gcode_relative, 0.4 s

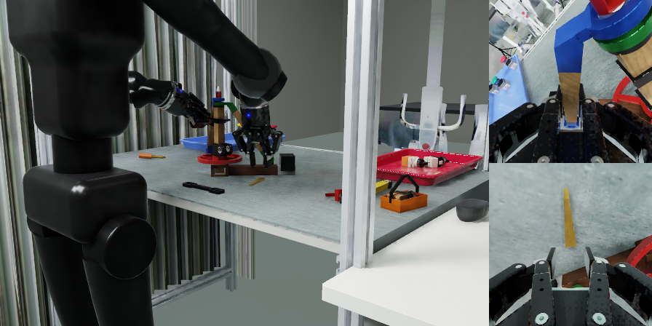R 431 -113 49, 20 6 -98, -28 96 0, 40. L 444 90 151, 89 -13 -45, -41 -69 -60, 19. Camera -503 -952 289, 71 68 -19, 69 -72 -1

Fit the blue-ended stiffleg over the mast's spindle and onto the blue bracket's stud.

T1 G91 G1 X0.0 Y0.0 Z0.0 A0.0 B0.0 C0.0 S40.2
T2 G91 G1 X1.6 Y-1.4 Z-0.3 A0.2 B-0.2 C-1.3 S0.0
